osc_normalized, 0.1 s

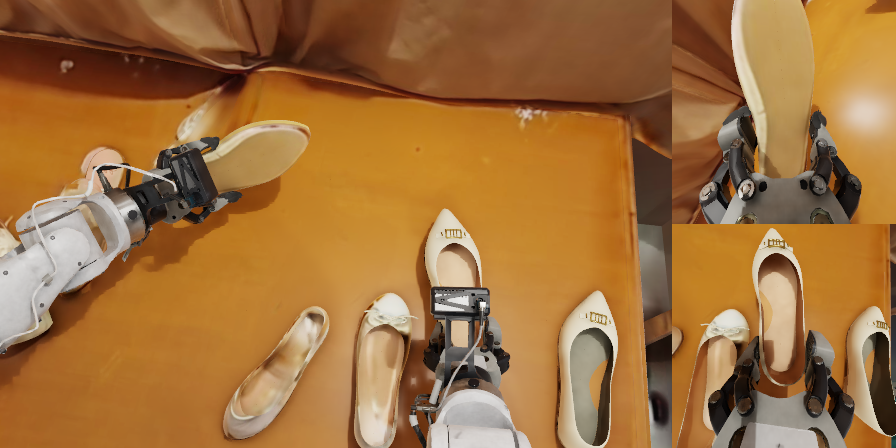R 472 -63 84, 69 27 -67, 46 -88 12, 60. L 490 348 126, 90 -29 -34, -44 -71 -56, 74. Camera 225 -7 911, 32 20 -92, 52 -85 0

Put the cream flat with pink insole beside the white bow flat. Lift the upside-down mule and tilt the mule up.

[-0.048, -0.070, -0.002, 0.000, -0.001, -0.048, 0.67, -0.022, -0.040, 0.025, 0.022, -0.066, -0.027, 0.45]
